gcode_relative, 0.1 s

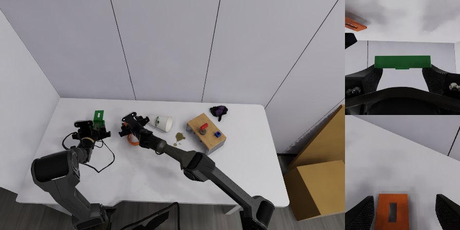R 470 231 64, 74 46 -50, 55 -83 5, 67. L 396 375 129, 86 6 -51, -7 100 1, 70. Camera -116 30 977, 56 -2 -83, -2 -100 1

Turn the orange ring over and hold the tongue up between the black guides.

T1 G91 G1 X0.0 Y0.0 Z0.0 A0.0 B-0.1 C0.1 S67.7
T2 G91 G1 X0.0 Y0.0 Z0.0 A0.0 B0.0 C0.0 S28.9
